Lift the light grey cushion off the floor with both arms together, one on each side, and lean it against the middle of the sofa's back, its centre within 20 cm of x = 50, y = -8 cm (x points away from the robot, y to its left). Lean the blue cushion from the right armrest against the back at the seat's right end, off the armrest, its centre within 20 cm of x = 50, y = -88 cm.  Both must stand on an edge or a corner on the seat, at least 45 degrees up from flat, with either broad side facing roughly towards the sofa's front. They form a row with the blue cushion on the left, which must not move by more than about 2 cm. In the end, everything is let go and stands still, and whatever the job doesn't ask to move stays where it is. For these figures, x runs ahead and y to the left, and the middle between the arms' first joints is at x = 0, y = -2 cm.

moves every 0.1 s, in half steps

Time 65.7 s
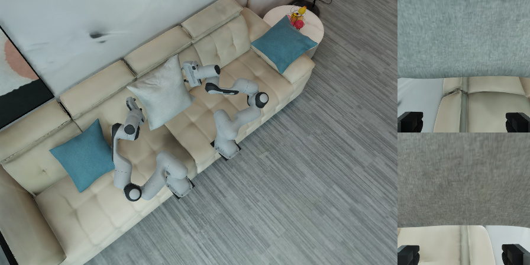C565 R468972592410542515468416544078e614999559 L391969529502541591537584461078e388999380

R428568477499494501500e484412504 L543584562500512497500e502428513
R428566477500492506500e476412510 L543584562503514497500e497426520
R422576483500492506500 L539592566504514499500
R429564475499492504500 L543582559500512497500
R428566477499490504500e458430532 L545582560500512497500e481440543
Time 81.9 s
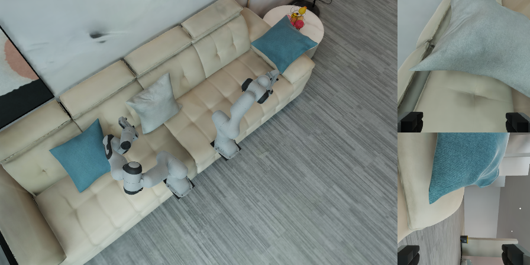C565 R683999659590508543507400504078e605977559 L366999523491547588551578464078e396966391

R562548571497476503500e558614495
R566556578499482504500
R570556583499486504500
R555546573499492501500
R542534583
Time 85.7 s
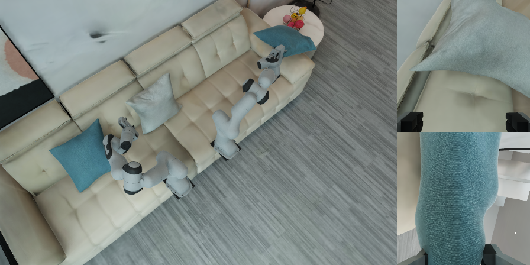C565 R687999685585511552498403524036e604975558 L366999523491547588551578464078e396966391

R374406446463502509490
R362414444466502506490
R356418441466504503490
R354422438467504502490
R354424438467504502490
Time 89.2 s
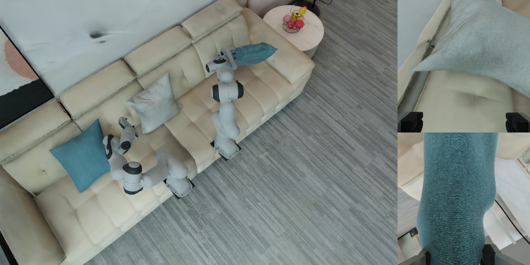C565 R576996660581514557457450575035e548931529 L366999523491547588551578464078e396966391

R431496564473482473490
R427494574470480471490
R443490567476484476490
R434494573474484475490
R427498577471482472490
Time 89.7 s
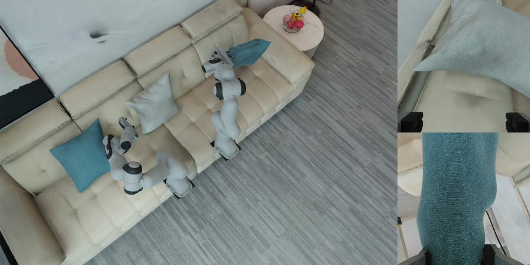C565 R566998667577511563442469576035e553933535 L366999523491547588551578464078e396966391

R436496569474484475490
R429502573473486473490
R423508576470486473490
R427510572471488475490
R423516576471488475490
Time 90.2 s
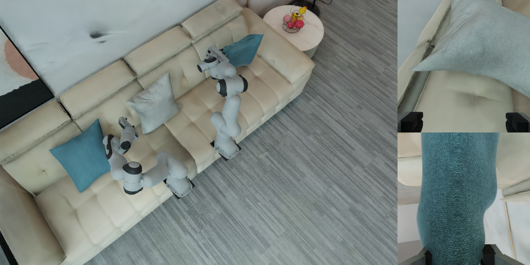C565 R555999676572508568432490573035e557937544 L366999523491547588551578464078e396966391

R422522577470488473490
R432522573473490476490
R430526574471492475490
R426530576470492473490
R436526569473494476490
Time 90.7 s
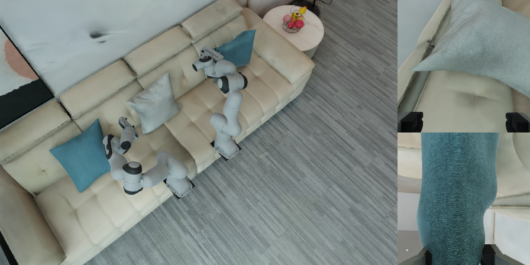C565 R542999685569507572428509568035e559944555 L366999523491547588551578464078e396966391

R434528570473494476490
R437526567473494476490
R440528564471494478490
R455526549476496482490
R461528543477498483490
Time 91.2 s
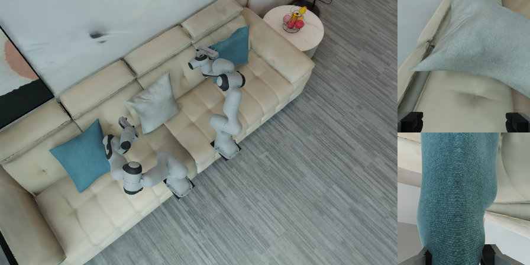C565 R533999693567508574426523564035e557951564 L366999523491547588551578464078e396966391

R466528537479498482490
R466528534479498482490
R468528533479498482490
R471528530479500485490
R473526527480500486490
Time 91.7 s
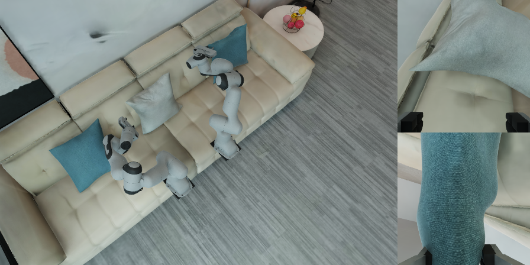C565 R529999696566508575427529561035e556954568 L366999523491547588551578464078e396966391

R478526526480500486490
R476526524480500486490
R478526523483500486490
R482522521484500487490
R486520517486500489490
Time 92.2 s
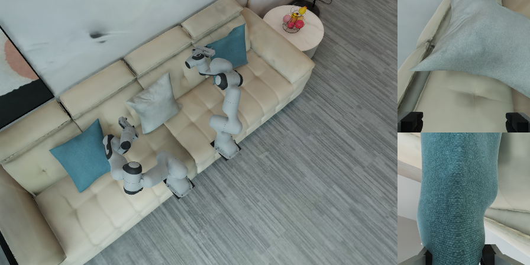C565 R526999698565508575427534560035e555956570 L366999523491547588551578464078e396966391

R490518516487500490490
R492516514486500492490
R490516513486500492490
R490516513486500492490
R492514511487500493490
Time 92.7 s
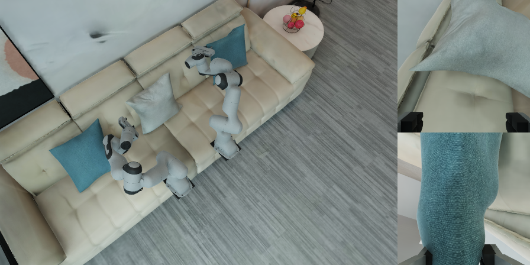C565 R525999699565509575428536558035e555957571 L366999523491547588551578464078e396966391

R494512509491502494490
R500508506493502496490
R504504501
R506502500
R506500497
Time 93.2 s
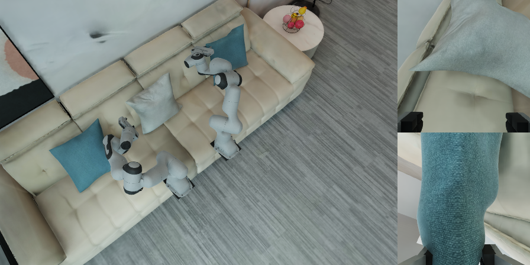C565 R524999700565510575429540557035e554959572 L366999523491547588551578464078e396966391

R506498497
R506498497
R506498497
R504498496
R503498497
R503498497
R501498496
R501498496
R500498497
R499498496
R499498496
R499498496
R494500497501500501540
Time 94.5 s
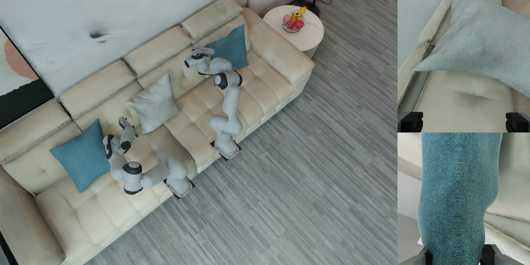C565 R525999700566510574429540558036e555959572 L366999523491547588551578464078e396966391

R492502500501500501540
R492498500501500501540
R493498501501498501520
R489488500
R484476499
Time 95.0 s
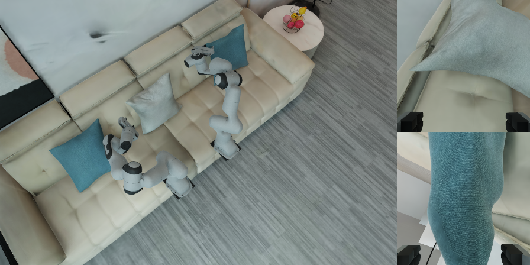C565 R525999700567509574430541558076e554959572 L366999523491547588551578464078e396966391

R476452496
R469434492
R473416479503498506500
R480408466506498508500
R498406442511498511500
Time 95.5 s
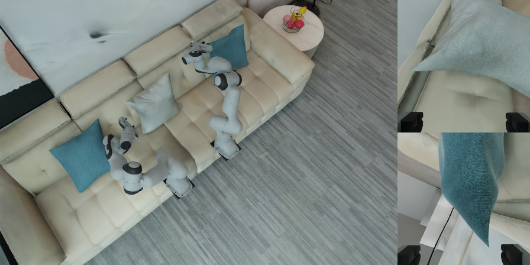C565 R521997697567510573429539559076e553953566 L366999523491547588551578464078e396966391

R517408419517496514500
R531414399521494515500
R541418386526494517500
R533448409520494511500
R521474439513494507500
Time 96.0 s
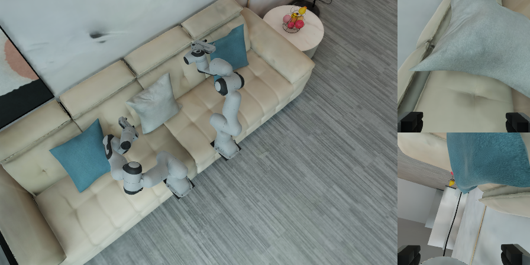C565 R526980683567508574427527563076e553940550 L366999523491547588551578464078e396966391

R508498466509494506500
R498512487506494506500
R497516497504494507500
R497512503504494507500
R499508501504496507500
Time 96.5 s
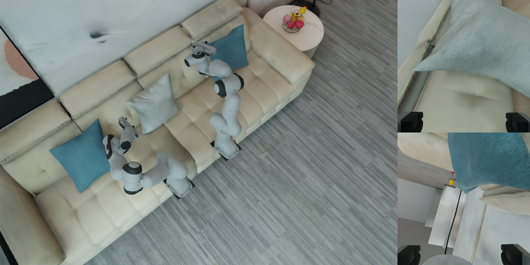C565 R526981680566507575426525562076e552937545 L366999523491547588551578464078e396966391

R500502503
hold
R500496500
R500496500
R500494500
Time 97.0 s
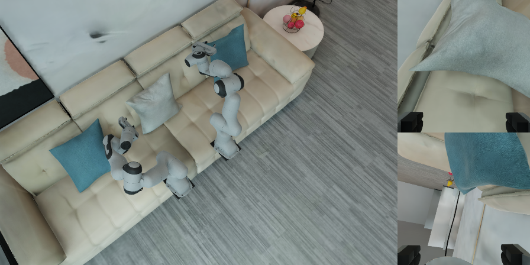C565 R527982680565508575425523562076e552937545 L366999523491547588551578464078e396966391

R499494499
R497496500
hold
hold
hold
hold
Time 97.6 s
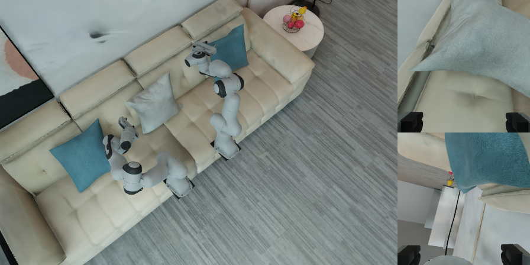C565 R527981680565507576425523562076e552937544 L366999523491547588551578464078e396966391

hold
hold
hold
hold
hold
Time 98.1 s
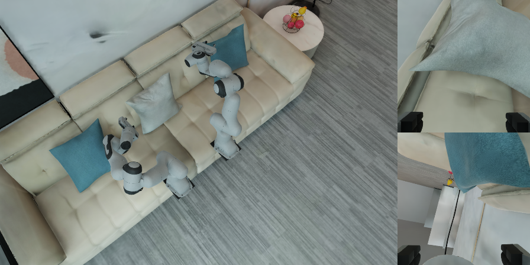C565 R526981680565507576425523562076e552937545 L366999523491547588551578464078e396966391

hold
hold
hold
hold
hold
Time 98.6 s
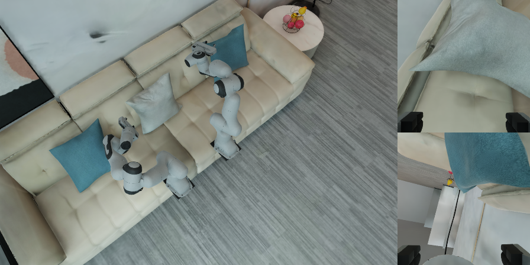C565 R526981680565507576425523562076e552937545 L366999523491547588551578464078e396966391

hold
hold
hold
hold
hold
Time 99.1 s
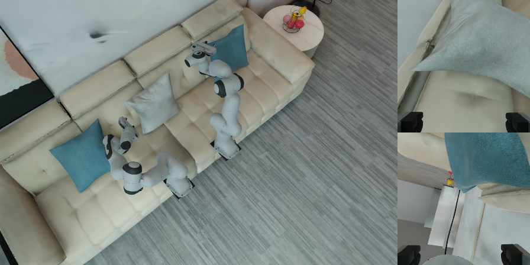C565 R526981680565507576425523562076e552937545 L366999523491547588551578464078e396966391

done
